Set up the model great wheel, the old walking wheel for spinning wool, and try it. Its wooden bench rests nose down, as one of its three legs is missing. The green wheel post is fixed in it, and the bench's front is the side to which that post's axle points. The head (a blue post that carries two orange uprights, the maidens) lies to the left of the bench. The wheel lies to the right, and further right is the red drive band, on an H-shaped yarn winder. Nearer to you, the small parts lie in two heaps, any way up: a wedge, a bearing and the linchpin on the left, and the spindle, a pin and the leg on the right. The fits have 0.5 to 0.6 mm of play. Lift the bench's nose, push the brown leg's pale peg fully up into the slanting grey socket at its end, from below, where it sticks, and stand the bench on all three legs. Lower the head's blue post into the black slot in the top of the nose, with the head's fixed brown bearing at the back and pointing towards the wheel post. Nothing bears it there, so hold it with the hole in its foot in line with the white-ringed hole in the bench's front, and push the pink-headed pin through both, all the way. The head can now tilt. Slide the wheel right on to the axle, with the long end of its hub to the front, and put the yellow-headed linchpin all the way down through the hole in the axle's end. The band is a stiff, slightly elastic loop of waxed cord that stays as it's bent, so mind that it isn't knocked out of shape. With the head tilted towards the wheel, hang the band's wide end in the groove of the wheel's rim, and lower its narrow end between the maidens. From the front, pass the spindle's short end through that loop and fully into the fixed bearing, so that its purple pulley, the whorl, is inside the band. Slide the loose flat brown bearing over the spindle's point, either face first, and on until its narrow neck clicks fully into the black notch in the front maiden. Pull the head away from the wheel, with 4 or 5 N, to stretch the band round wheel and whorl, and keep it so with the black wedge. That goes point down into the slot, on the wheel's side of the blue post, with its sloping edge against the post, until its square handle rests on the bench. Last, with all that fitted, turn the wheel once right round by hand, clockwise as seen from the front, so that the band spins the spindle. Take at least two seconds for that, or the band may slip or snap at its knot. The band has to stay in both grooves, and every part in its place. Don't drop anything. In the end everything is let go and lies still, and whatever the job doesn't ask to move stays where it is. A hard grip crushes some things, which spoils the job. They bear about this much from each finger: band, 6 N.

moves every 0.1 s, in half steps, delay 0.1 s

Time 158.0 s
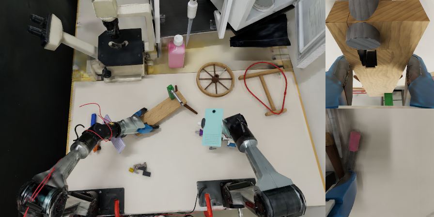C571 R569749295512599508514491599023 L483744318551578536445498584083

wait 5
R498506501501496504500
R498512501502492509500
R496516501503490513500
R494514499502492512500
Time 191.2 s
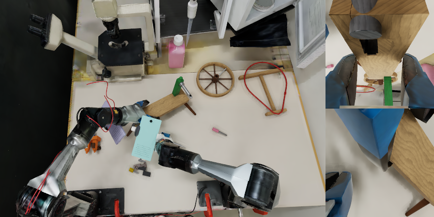C571 R492743295481590540528466590007 L485726321545584529448498586068

R526508472501512502493
R523508474501510502493
R521508478500508500493
R517508483500506500493
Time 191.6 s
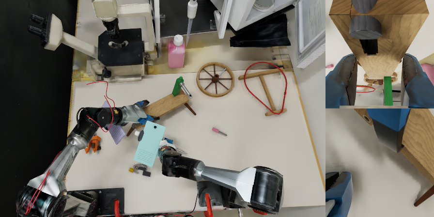C571 R495744290482589542534466587007 L485726321545584529448498586068

R516512487
R515516493
R512518496
R509518495
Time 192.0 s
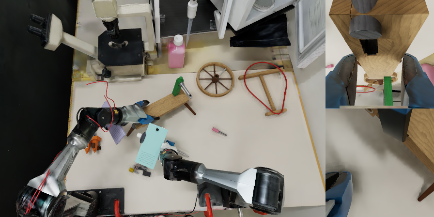C571 R497745288484589543536465586007 L485726321545584529448498586068

R502514496
R501510494
R500508497
R502508496
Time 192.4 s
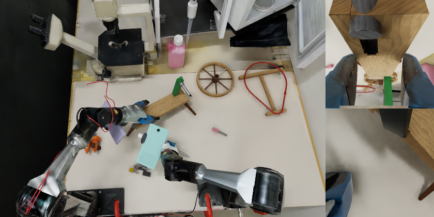C571 R498746288484589543537465586007 L485726321545584529448498586068

R502508496
R502508496
R503508497
R502506499
